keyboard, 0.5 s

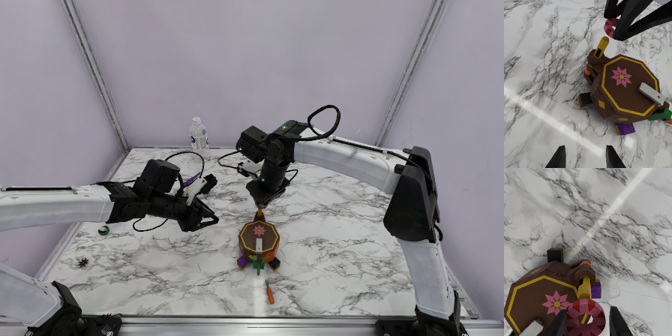R 35 507 461, -15 97 19, 74 -2 67, 29. L -103 526 421, 74 62 26, 49 -25 -83, 34. Camera 659, 1 64 77, 100 -1 0

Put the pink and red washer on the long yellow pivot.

R> f2 q1 x11
